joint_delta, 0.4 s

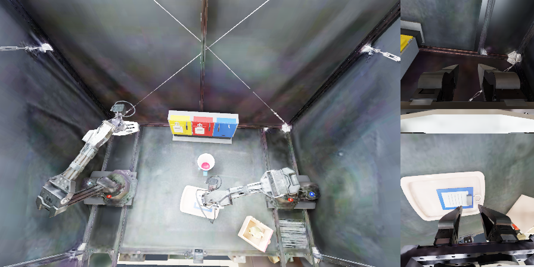R joints 10 23 4 3 67 111, -80 -59 63, -2 -9 -100, -22 -97 10, 40. L joints 63 -31 28 9 72 -34, 253 376 275, 38 -2 -92, -9 99 -6, 30. Camera -177 9 1139, 44 0 -90, 2 -100 1

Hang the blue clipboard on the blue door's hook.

R500516515500469494499 L500500500500500500501
